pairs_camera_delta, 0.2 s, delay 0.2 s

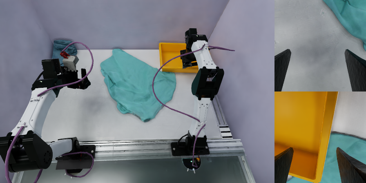R 306 -190 961, 27 23 93, 8 96 -26, 66. L -299 -54 793, 29 -28 91, 95 15 -26, 83. Camera 853, 1 -50 -86

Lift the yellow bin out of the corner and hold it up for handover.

R: position x=+6 y=+9 z=+3 rotation rx=-5.8 ry=+0.1 rz=+5.4 grip=-4
